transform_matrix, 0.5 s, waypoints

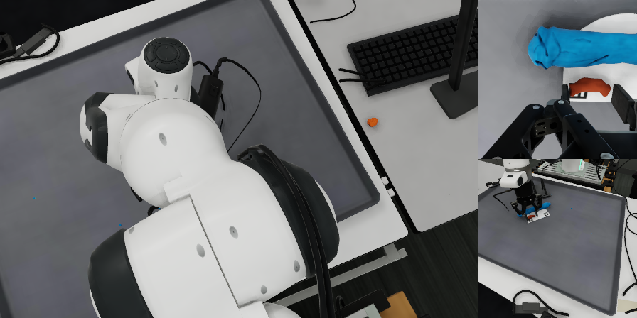R 599 31 18, 11 14 -98, -82 58 0, 50. Camera 153 27 1006, 31 -12 -94, -37 -93 0
matrix: -0.568 -0.816 0.106 0.599 -0.804 0.578 0.142 0.031 -0.177 -0.005 -0.984 0.018; gripper: 0.050

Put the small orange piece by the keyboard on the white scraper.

matrix: -0.568 -0.817 0.099 0.592 -0.805 0.576 0.140 0.012 -0.172 -0.001 -0.985 0.058; gripper: 0.057
